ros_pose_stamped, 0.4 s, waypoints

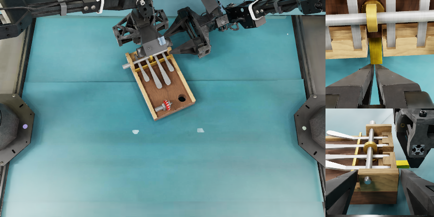R 254 -17 51, -41 91 -12, 91 41 -1, 45. L 274 65 25, 1 2 -100, -40 91 2, 0. Camera -134 -1 685, 28 1 -96, 1 -100 0
right_pose: {position: {x: 0.2541, y: -0.0170, z: 0.0510}, orientation: {x: -0.411, y: -0.626, z: -0.356, w: 0.559}}
right_gripper: {position: 0.0450}
left_pose: {position: {x: 0.2741, y: 0.0651, z: 0.0253}, orientation: {x: -0.206, y: 0.978, z: 0.010, w: 0.005}}
left_gripper: {position: 0.0000}

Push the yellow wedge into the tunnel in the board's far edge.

right_pose: {position: {x: 0.2563, y: -0.0215, z: 0.0591}, orientation: {x: -0.412, y: -0.625, z: -0.358, w: 0.558}}
right_gripper: {position: 0.0636}
left_pose: {position: {x: 0.2780, y: 0.0667, z: 0.0357}, orientation: {x: -0.207, y: 0.978, z: 0.002, w: 0.008}}
